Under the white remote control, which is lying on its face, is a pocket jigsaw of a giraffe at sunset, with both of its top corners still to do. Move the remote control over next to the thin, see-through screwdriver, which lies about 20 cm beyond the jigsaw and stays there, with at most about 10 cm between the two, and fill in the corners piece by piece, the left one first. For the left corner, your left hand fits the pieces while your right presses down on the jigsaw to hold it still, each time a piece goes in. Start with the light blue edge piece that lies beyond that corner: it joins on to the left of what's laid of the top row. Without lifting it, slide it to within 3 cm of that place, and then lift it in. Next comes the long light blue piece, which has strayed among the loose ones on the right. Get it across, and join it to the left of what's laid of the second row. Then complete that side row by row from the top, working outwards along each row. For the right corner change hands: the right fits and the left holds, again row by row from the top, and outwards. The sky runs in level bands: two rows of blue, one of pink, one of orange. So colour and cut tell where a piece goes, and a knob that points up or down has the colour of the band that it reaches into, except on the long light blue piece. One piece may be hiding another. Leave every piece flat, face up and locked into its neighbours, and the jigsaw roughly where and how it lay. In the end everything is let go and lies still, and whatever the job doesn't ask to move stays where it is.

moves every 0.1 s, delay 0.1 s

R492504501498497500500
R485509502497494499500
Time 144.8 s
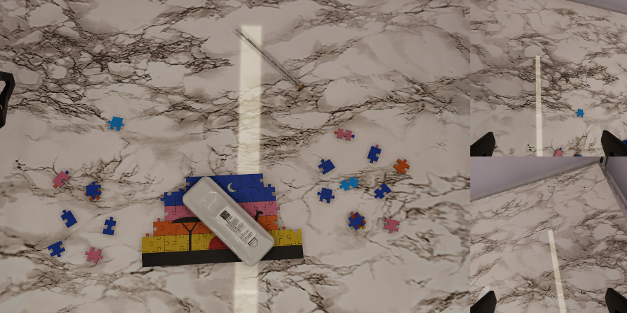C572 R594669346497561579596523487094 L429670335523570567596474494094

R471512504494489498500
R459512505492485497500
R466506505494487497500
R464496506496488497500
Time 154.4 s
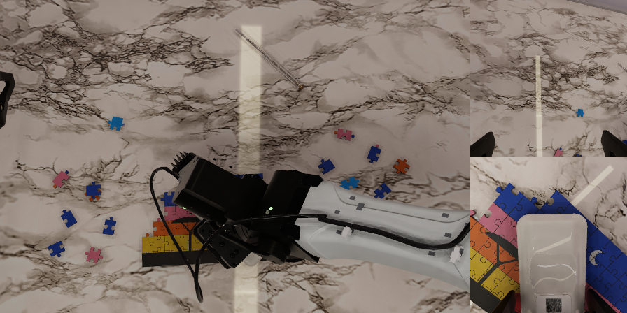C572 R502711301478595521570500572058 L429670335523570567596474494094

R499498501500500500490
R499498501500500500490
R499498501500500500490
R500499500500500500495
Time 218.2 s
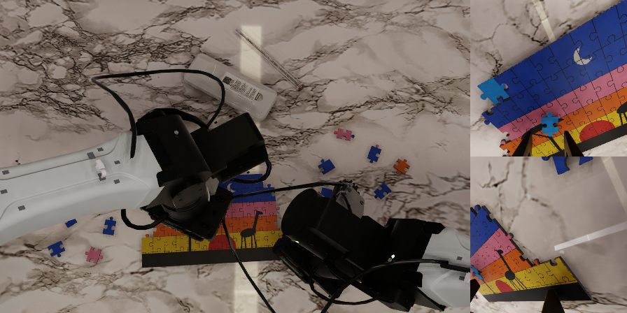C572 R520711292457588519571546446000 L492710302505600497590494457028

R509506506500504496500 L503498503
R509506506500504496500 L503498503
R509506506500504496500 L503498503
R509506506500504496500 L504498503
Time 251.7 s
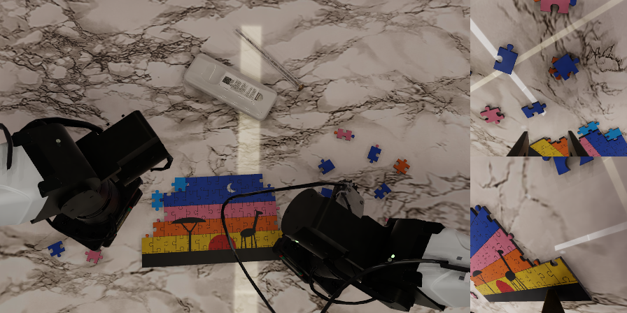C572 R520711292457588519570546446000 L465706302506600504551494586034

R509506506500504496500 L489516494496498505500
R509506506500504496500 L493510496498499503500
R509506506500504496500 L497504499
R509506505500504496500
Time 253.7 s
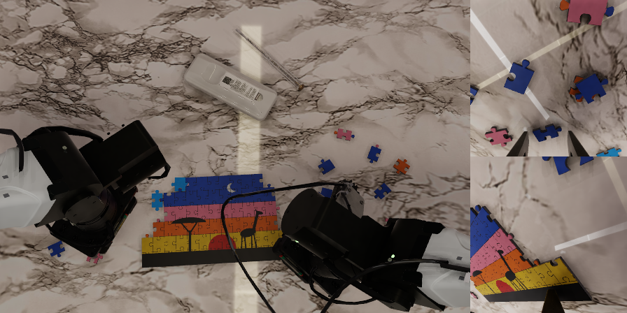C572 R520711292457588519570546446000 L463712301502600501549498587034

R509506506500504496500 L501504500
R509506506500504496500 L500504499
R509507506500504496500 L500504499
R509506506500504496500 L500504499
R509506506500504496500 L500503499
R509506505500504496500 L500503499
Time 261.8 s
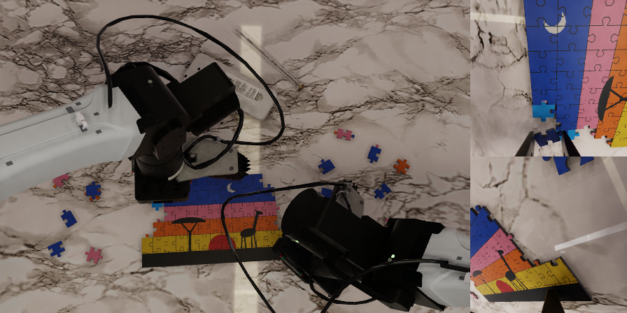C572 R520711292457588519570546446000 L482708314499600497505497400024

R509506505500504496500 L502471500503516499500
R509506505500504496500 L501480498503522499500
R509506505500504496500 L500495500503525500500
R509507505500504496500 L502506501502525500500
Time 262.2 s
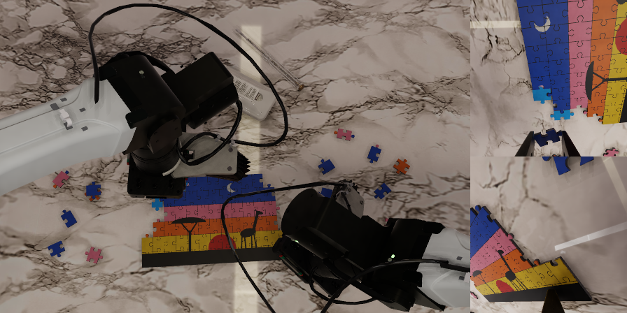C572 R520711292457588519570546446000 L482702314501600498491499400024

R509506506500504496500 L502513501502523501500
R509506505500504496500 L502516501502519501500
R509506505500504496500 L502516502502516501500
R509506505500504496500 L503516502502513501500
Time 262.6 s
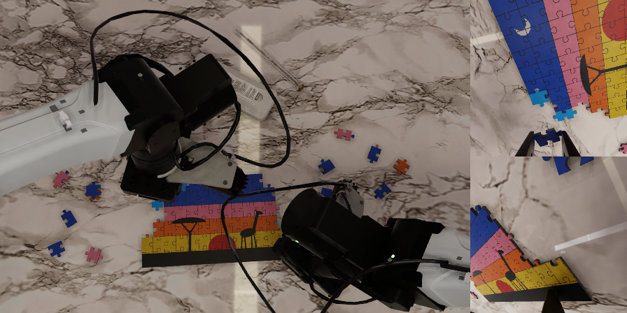C572 R520711292457588519570546446000 L482704314502600499475500403024

R509506505500504496500 L503517502501512501500
R509506506500504496500 L502515502501509501500
R509506505500504496500 L501517501500507502500
R509506505500504496500 L499518502500505502500
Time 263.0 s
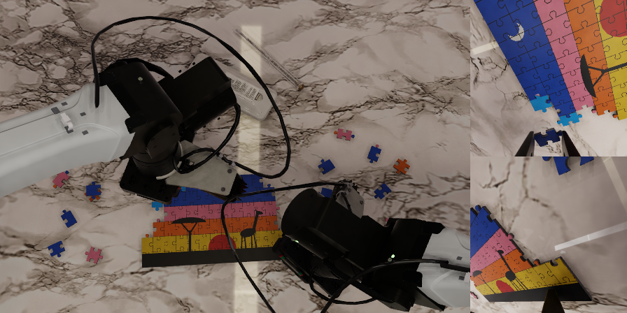C572 R520711292457588519570546446000 L482706314504600500467501405024

R509506506500504496500 L499517501500504503500
R509507505500504496500 L499516501500503503500
R509506505500504496500 L499514501500502503500
R509507505500504496500 L499514501499502503500
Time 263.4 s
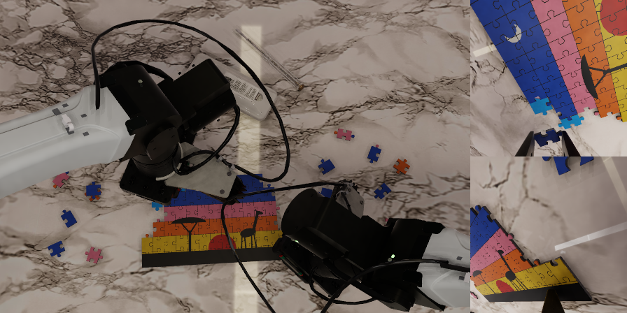C572 R520711292457588519570546446000 L482706314504600500466502406024

R509506505500504496500 L498514500499502504500
R509506505500504496500 L498514500499502504500
R509506505500504496500 L498513500499502503500
R509506506500504496500 L500508501
R509506505500504496500 L501502501
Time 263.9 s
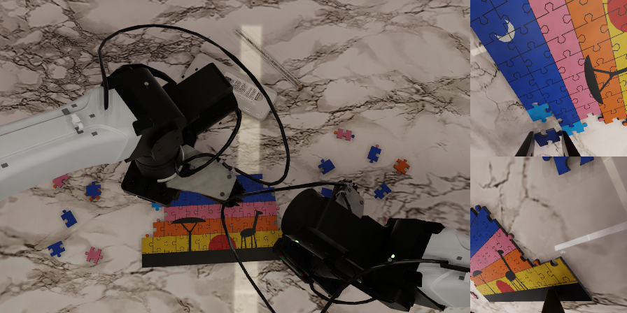C572 R520711292457588519570546446000 L482710315501600500465500406024

R509506505500504496500
R509506505500504496500
R509507505500504496500
R509506506500504496500
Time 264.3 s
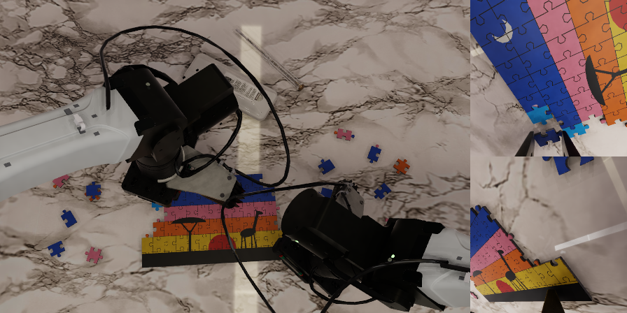C572 R520711292457588519570546446000 L482710315502600500464500407024

R509506505500504496500
R509506505500504496500 L501501499
R509506505500504496500 L501503499
R509506505500504496500 L501504499
R509507505500504496500 L500506499
R509506505500504496500 L500506498
R509506506500504496500 L499507497
R509506505500504496500 L498506497
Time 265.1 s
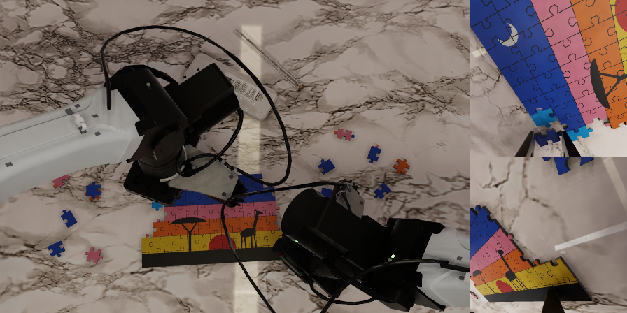C572 R520711292457588519570546446000 L483711315503600500464501407024

R509507505500504496500 L497506496
R509506505500504496500 L497505496
R509506505500504496500 L497505496
R509506505500504496500 L498504497
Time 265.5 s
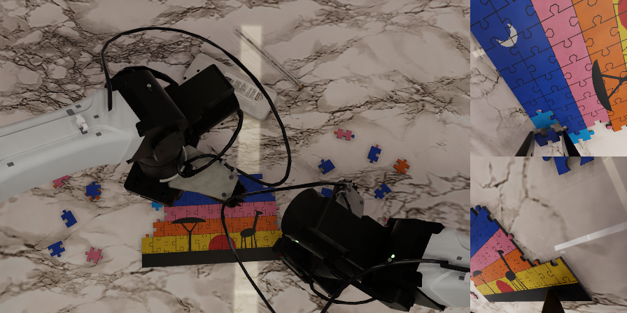C572 R520711292457588519570546446000 L483711315503600500464501407024

R509507505500504496500 L498503497
R509507505500504496500 L498503497
R509506505500504496500 L498502497
R509506506500504496500 L499501498
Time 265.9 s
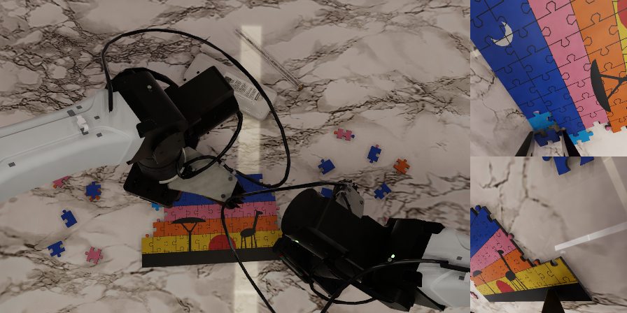C572 R520711292457588519570546446000 L482712315502600500464500407024

R509506505500504496500
R509507505500504496500
R509507505500504496500
R509506505500504496500
R509506505500504496500
R509506506500504496500
R509506505500504496500 L500500499
R509506505500504496500 L501500498
R509506505500504496500 L501500498
R509506505500504496500 L501500497
R509506505500504496500 L501500497
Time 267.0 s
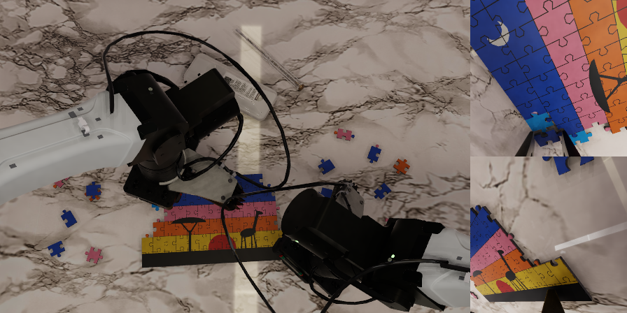C572 R520711292457588519570546446000 L482712315501600501464501407024

R509506505500504496500 L501500497
R509506505500504496500 L501500497
R509506505500504496500 L501500497
R509506505500504496500 L501500497
R509506505500504496500 L501500497
R509506505500504496500 L501500497
R509506505500504496500 L501500497
R509506506500504496500 L501500497
R509506505500504496500 L501500497
R509506505500504496500 L501500497
R509506505500504496500 L501500497
R509506505500504496500 L501500497
R509506505500504496500 L501500497
R509506505500504496500 L501500497
R509506505500504496500 L501500498
R509506505500504496500 L501500497
R509506506500504496500 L501500498
R509506506500504496500 L501500498
R509506505500504496500 L501500498
R509506505500504496500 L501500497
R509506505500504496500 L501500497
R509506505500504496500 L501500497
R510507505500504496500 L501500497
R509506505500504496500 L501500498
R509506505500504496500 L501500498
R509507505500504496500 L501500498
R509506505500504496500 L501500498
R509506505500504496500 L501500498
R509507505500504496500 L501500498
R509506505500504496500 L501500498
R509506505500504496500 L501500498
R509507505500504496500 L501500498
R509506505500504496500 L501500498
R509506505500504496500 L501500498
R509506505500504496500 L501500498
R509507505500504496500 L501500498
R509507505500504496500 L501500498
R509506505500504496500 L500500500
R509506505500504496500 L499500501
R509506505500504496500 L499498501
R509507505500504496500 L499496501
R509506505500504496500 L499496501
R509506505500504496500 L499496501
R509506505500504496500 L499485501
R509506505500504496500 L500474501
R509506505500504496500 L498466499
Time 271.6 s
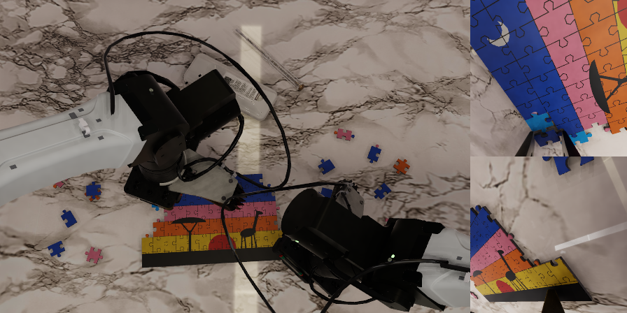C572 R520711292456588519570546446000 L482712314500600500464500407024

R509506505500504496500 L499457500
R509506505500504496500 L502468505503499498500
R509506505500504496500 L504478508504499497500
R509506505500504496500 L506487510505499496500
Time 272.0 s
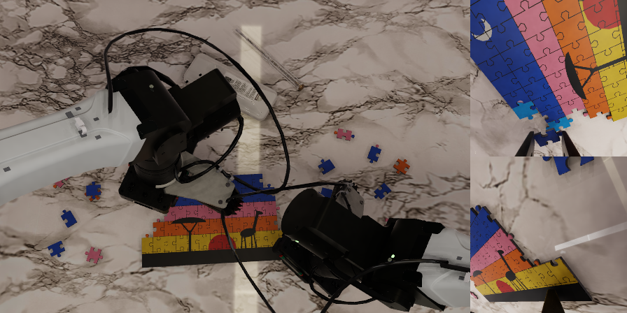C572 R520711292456588519570546446000 L481708311498600497464496407024

R509506505500504496500 L506492511505499496500
R509506506500504496500 L505495512505499497500
R509506505500504496500 L504498512504498497500
R509506505500504496500 L503501512504498498500
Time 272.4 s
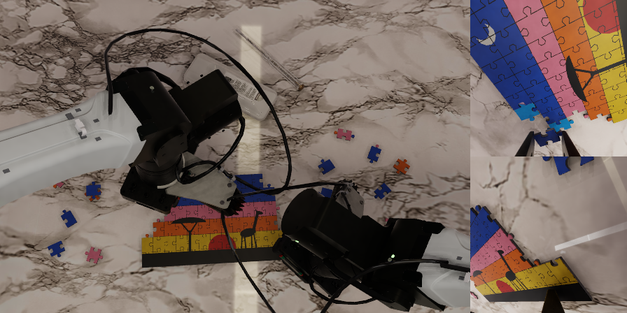C572 R520711292456588519570546446000 L482708312499600498464497407024

R509507505500504496500 L502500511504498498500
R510507505500504496500 L502502512503499498500
R509506505500504496500 L501504512503499498500
R509506505500504496500 L501503512503499499500
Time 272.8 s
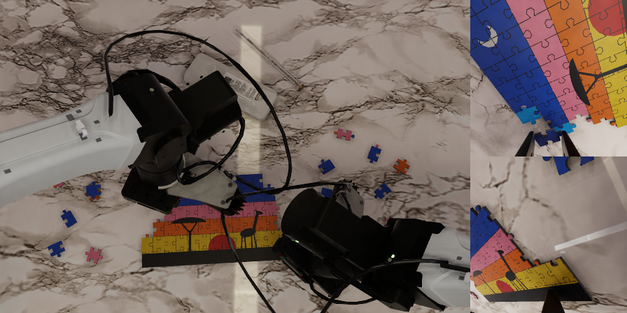C572 R520711292456588519570546446000 L482709312500600498464498407024

R509507505500504496500 L500502511503499499500
R510506505500504496500 L500501511
R509506505500504496500 L500500511
R509507505500504496500 L500500511
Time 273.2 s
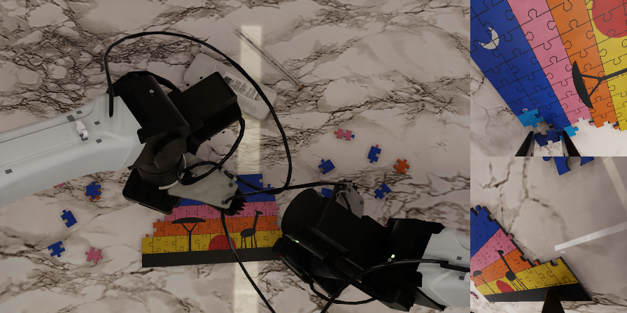C572 R520711292456588519570546446000 L482710312500600499464499407024

R510507505500504496500 L500499511
R509506505500504496500 L500499510
R509506505500504496500 L500499508
R509506505500504496500 L500499507
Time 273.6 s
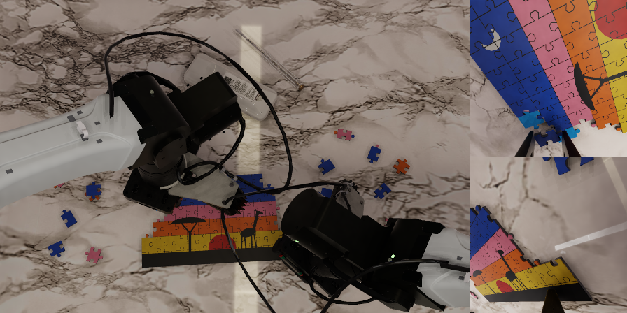C572 R520711292456588519570546446000 L483710312501600499464499407024

R509506505500504496500 L500498507
R509506505500504496500 L500498506
R509506505500504496500 L500498505
R509506505500504496500 L501497504
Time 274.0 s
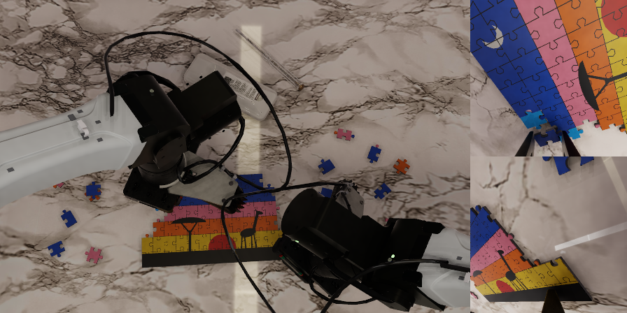C572 R520711292456588519570546446000 L482711313500600500465500406024

R509506505500504496500 L502497502
R509506505500504496500 L503497501
R509506505500504496500 L502498500
R509506505500504496500
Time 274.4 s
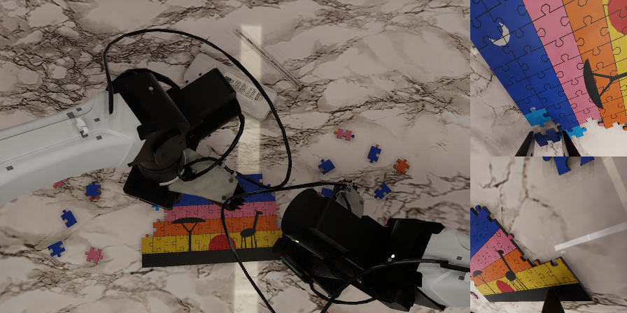C572 R520711292456588519570546446000 L482710314501600500465501406024

R509506505500504496500
R509506505500504496500
R510507505500504496500 L499501500
R509506505500504496500 L498503501500501500500
R509506505500504496500 L498504501
R509506505500504496500 L498506501
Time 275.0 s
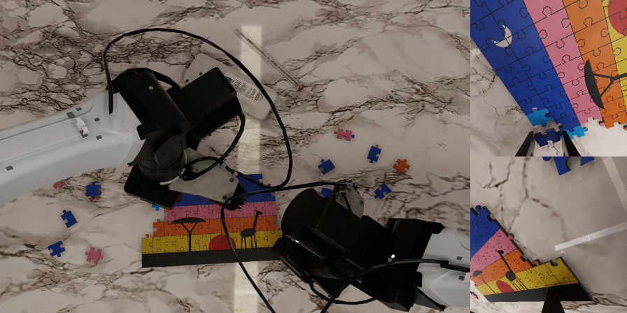C572 R520711292456588519570546446000 L483710314501600501464501407024

R509506505500504496500 L498507500
R509506505500504496500 L497507499
R509507505500504496500 L496508499
R510507505500504496500 L495508498
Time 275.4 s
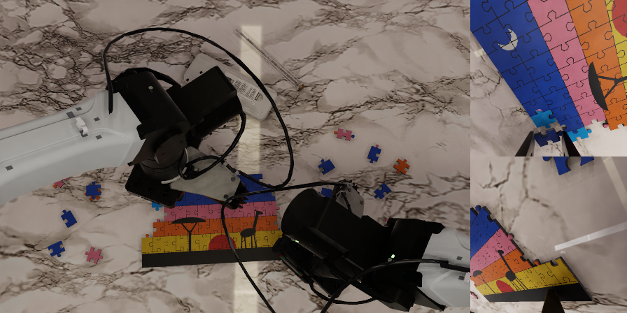C572 R520711292456588519570546446000 L483710315503600502463503407024

R509506505500504496500 L495508498
R510507505500504496500 L494508497
R509506505500504496500 L494508497
R509506505500504496500 L494507497
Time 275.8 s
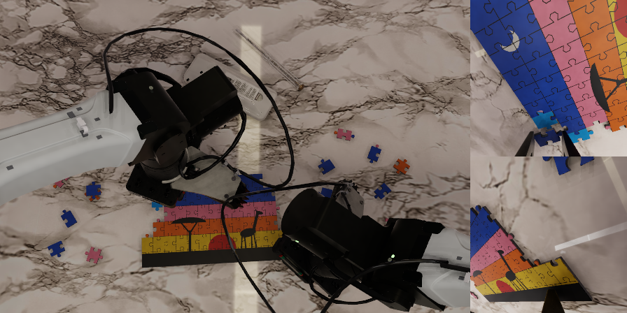C572 R520711292456588519570546446000 L484710315503600502463503407024

R509506505500504496500 L494506497
R509506505500504496500 L495505498
R509506505500504496500 L497502498
R509506505500504496500
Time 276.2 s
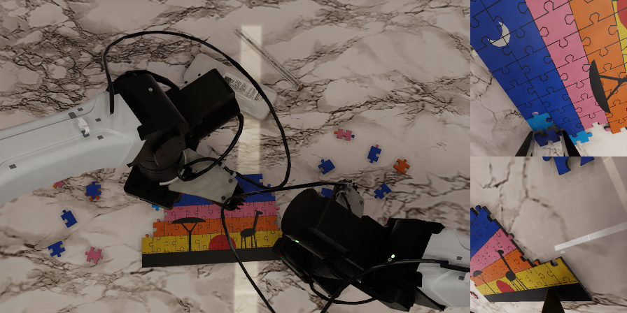C572 R520711292456588519570546446000 L482712315501600501464501407024

R509506505500504496500
R509506505500504496500
R510507505500504496500
R509506505500504496500
R509506505500504496500
R509506505500504496500 L500501498
R509506505500504496500 L501501496
R509506505500504496500 L501501496
R509506505500504496500 L501501495
R509506505500504496500 L501501495
R509506505500504496500 L501501496
R509506505500504496500 L500501496
R509507505500504496500 L500501496
R509506505500504496500 L500501497
R509506505500504496500 L500501497
R509506505500504496500 L500501497
R509506505500504496500 L500501497
R509506505500504496500 L500501497
R509506505500504496500 L500501497
R509506505500504496500 L500501497
R509506505500504496500 L500501497
R510506505500504496500 L500501497
R510507505500504496500 L500501497
R509506505500504496500 L500501497
R510507505500504496500 L500501497
R510507505500504496500 L500501497
R509506505500504496500 L500500497
R509506505500504496500 L500500497
R510506505500504496500 L500500497
R510506505500504496500 L500500496
R509507505500504496500 L500500496
R509506505500504496500 L500500496
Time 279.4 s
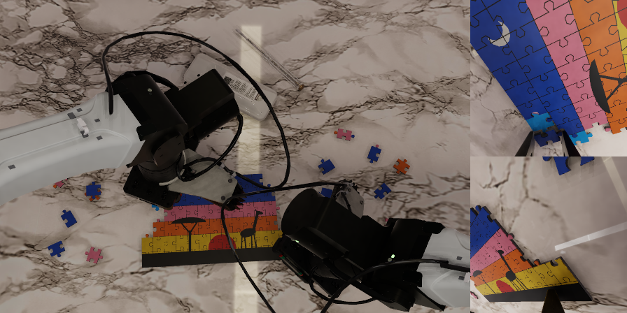C572 R520711292456588519570546446000 L482712315502600501464502407024

R509506505500504496500 L500500497
R510506505500504496500 L500500497
R509506505500504496500 L499500497
R509506505500504496500 L499500497
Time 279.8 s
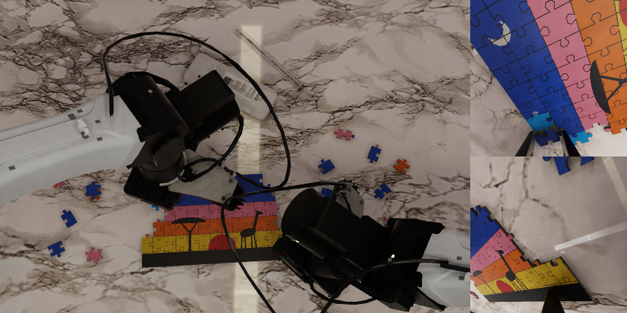C572 R520711292456588519570547446000 L482712315501600502465502407024

R509506505500504496500 L499500497
R510507505500504496500 L499500497
R510506505500504496500 L499500497
R510506505500504496500 L499500497
R509506505500504496500 L499500498
R509507505500504496500 L499500498
R510507505500504496500 L499500498
R510506505500504496500 L499500498
R510506505500504496500 L499500498
R509506505500504496500 L499500498
R509507505500504496500 L499500498
R509506505500504496500 L500500500
R510506505500504496500 L500500501
R510506505500504496500 L500498501
R510507505500504496500 L500496501
R509507505500504496500 L500496501
R509506505500504496500 L500496501
R509506505500504496500 L500485501
R510507505500504496500 L500474502
R509506505500504496500 L501466502
R509506505500504496500 L508457507503500495500
R510506505500504496500 L514468511505500493500
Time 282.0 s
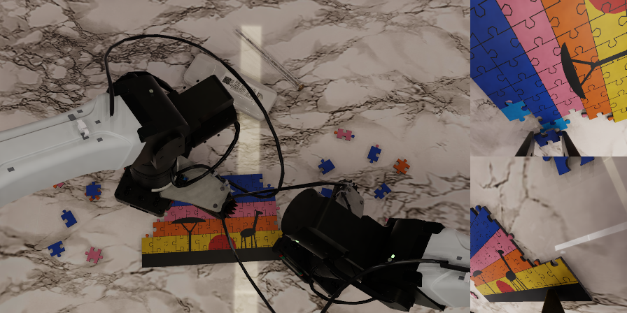C572 R520711292456588519570547446000 L478710311493600496464494407024

R510506505500504496500 L516479513506500492500
R510507505500504496500 L518486516506500491500
R509506505500504496500 L519491518507500490500
R509506505500504496500 L519494519507500490500
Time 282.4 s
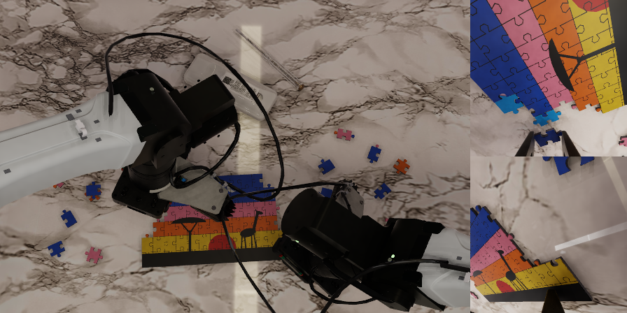C572 R520711292456588519570547446000 L477709310492600495464492407024

R509506505500504496500 L519496519507500490500
R509506505500504496500 L517499518506500491500
R509506505500504496500 L516498518506500492500
R509506505500504496500 L515499518506500492500
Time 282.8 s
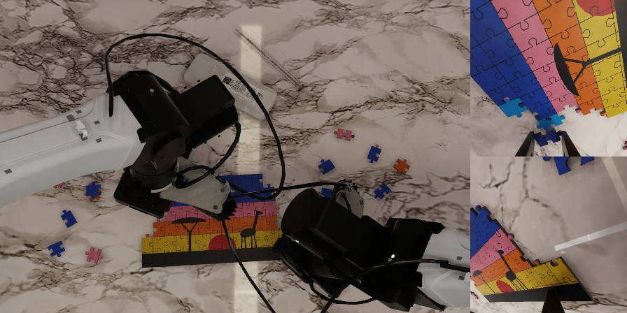C572 R520711292456588519570547446000 L478710310494600496464494407024

R509506505500504496500 L514501518506500492500
R510506505500504496500 L514501518505500493500
R509506505500504496500 L514499518505500493500
R510507505500504496500 L515497519505500492500
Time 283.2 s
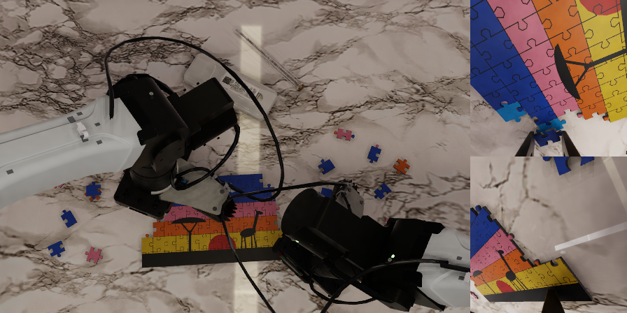C572 R520711292456588519570547446000 L478711310494600496464494407024

R510506505500504496500 L515496519505500492500
R509506505500504496500 L515496519505500493500
R509506505500504496500 L514496518505500493500
R510507505500504496500 L514496516505500494500
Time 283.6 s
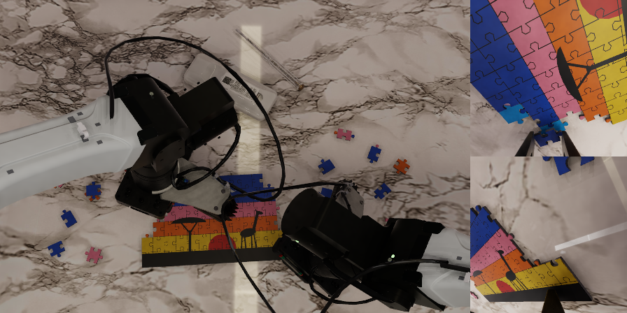C572 R520711292456588519570547446000 L479711311496600497463495407024

R510507505500504496500 L512495514505499494500
R509506505500504496500 L509494512504499495500
R509506505500504496500 L505495509502499497500
R509506505500504496500 L502496505
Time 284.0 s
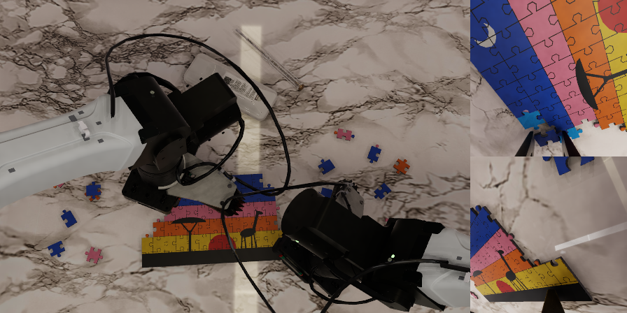C572 R520711292456588519570547446000 L482711314500600500463500407024

R509507505500504496500 L501497502
R510506505500504496500 L499500498
R509506505500504496500 L498501497
R509506505500504496500 L498501497
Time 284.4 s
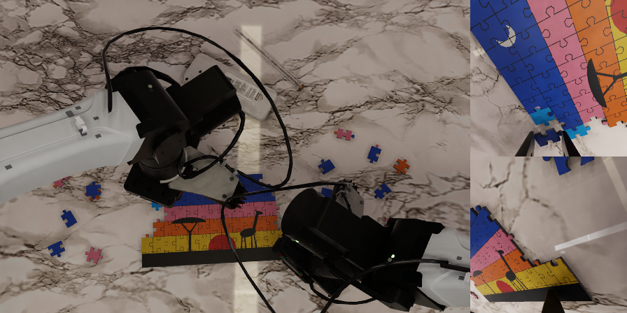C572 R520711292456588519570547446000 L483710315501600501463502407024

R510506505500504496500 L498501497
R509506505500504496500 L498501497
R510506505500504496500 L498501497
R510506505500504496500 L498501498
R510507505500504496500 L498501498
R510507505500504496500 L498501498
R509506505500504496500 L499501498
R509506505500504496500
R510507505500504496500
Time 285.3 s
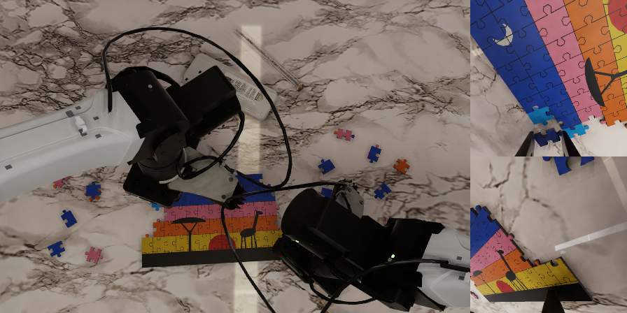C572 R520711293456588519570547446000 L482710314501600500463501407024

R509506505500504496500
R510507505500504496500 L499502500
R510506505500504496500 L499503500
R509506505500504496500 L499505500
R510506505500504496500 L499506499
R510507505500504496500 L500507500
R510507505500504496500 L500507500
R510507505500504496500 L500507500
R509506505500504496500 L500506500
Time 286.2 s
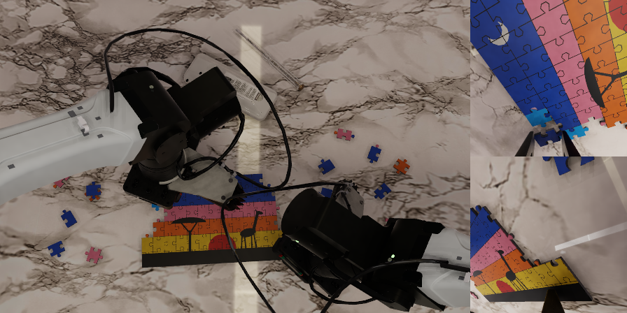C572 R520711293456588519570547446000 L482711314500600500463500407024

R510507505500504496500 L500505500
R509506505500504496500 L500505500
R510506505500504496500 L500505500
R510506505500504496500 L500504499
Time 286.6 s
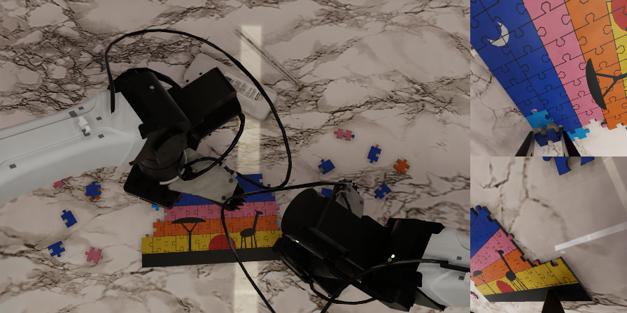C572 R520711293456588519570547446000 L482711314500600500463500407024

R510506505500504496500 L500503500
R510506505500504496500
R510507505500504496500
R509506505500504496500
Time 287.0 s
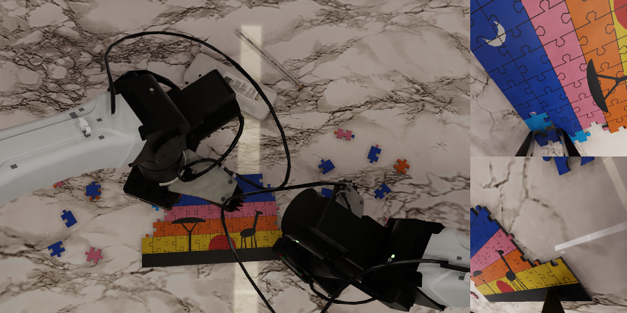C572 R520711293456588519570547446000 L482712314500600500463500407024

R509506505500504496500
R510506505500504496500
R510506505500504496500
R510507505500504496500
R509506505500504496500
R509506505500504496500 L500500500
R510507505500504496500 L502500501
R510506505500504496500 L502500501
R509506505500504496500 L503500502
R509506505500504496500 L503500503
R510506505500504496500 L503500503
R510507505500504496500 L503500502
R510507505500504496500 L503500502
R509506505500504496500 L503500502
R510506505500504496500 L503500503
R510507505500504496500 L503500502
R509506505500504496500 L502500502
R509506505500504496500
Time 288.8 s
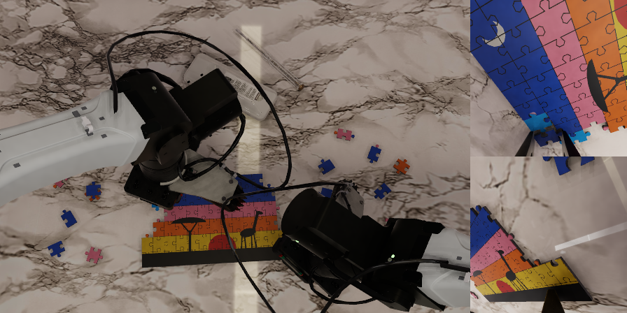C572 R520711293456588519570547446000 L482712314500600500463499407024

R510506505500504496500
R510507505500504496500
R510506505500504496500
R509506505500504496500
R510506505500504496500
R510506505500504496500
R510507505500504496500
R510506505500504496500
R510507505500504496500
R510506505500504496500
R510506505500504496500
R509506505500504496500 L502500501
R509506505500504496500 L502500502
R509506505500504496500 L502500501
R510507505500504496500
R510507505500504496500
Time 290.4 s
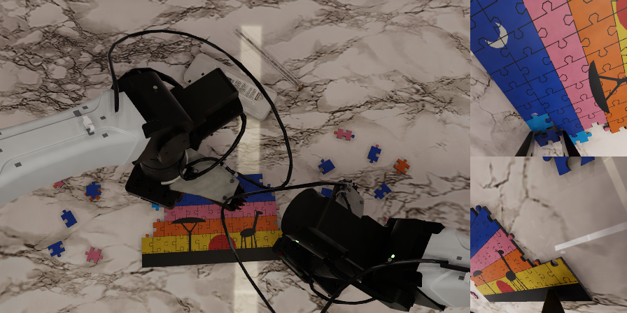C572 R520711293456588519570547446000 L482712315500600500463499407024

R510507505500504496500
R509506505500504496500
R510507505500504496500
R510507505500504496500
R510506505500504496500
R510506505500504496500
R510507505500504496500
R510507505500504496500
R510506505500504496500
R510506505500504496500
R510507505500504496500
R510506505500504496500
R510506505500504496500
R510507505500504496500
R510507505500504496500 L500500500
R510506505500504496500 L499500499
R510506505500504496500 L499498499
R510506505500504496500 L498496499
R509506505500504496500 L498496499
R509506505500504496500 L498496499
R510507505500504496500 L499485499
R510506505500504496500 L499475498
R510506505500504496500 L497466496
R510506505500504496500 L494458493
R510507505500504496500 L491470491
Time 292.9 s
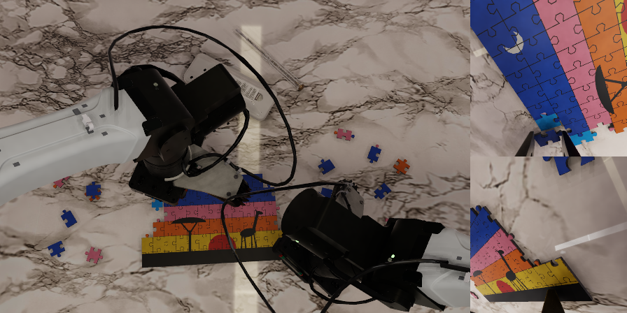C572 R520711293456588519570547446000 L485710316503600502463503407024

R510506505500504496500 L489479490
R510506505500504496500 L489486491
R510507505500504496500 L490491492
R510507505500504496500 L490494492
R510506505500504496500 L489497492498500503500
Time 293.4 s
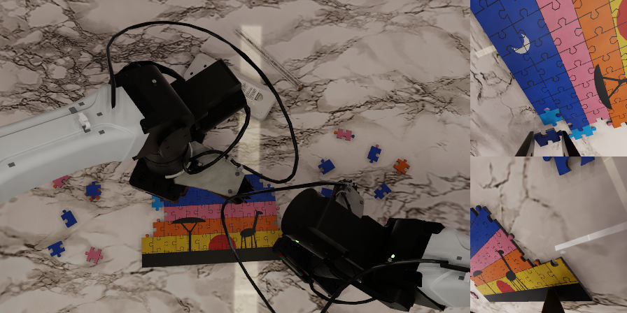C572 R520711293456588519570547446000 L485709316503600502463503407024

R510506505500504496500 L487500492498500503500
R510507505500504496500 L486499491497500504500
R510506505500504496500 L485501491497500505500
R509506505500504496500 L486501491497500504500
